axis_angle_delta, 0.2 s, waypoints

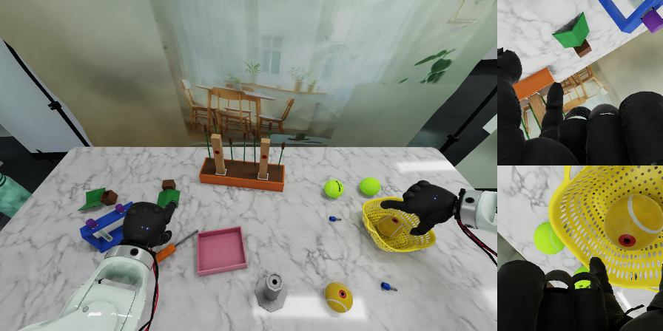R 464 -453 81, -4 3 -100, -86 -50 2, 73, tips -24 -98 204, -16 -189 195, -10 -130 105, 7 -131 92, 23 -123 99. L 425 208 112, 39 2 -92, 91 16 39, 44, tips -34 117 208, -38 177 193, -21 130 100, -12 126 85, 11 123 92. Camera 170 -11 611, 68 0 -74, 0 -100 0

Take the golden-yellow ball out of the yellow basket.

right position: 0.0 0.0 0.0; gripper: 7.5; thumb: 0.0 0.0 0.0; index: 0.0 0.0 0.0
left position: -1.5 0.9 -0.5; rotation: -0.67 0.32 0.67 9.0; gripper: 4.7; thumb: 0.1 0.0 0.0; index: 0.0 0.0 0.0
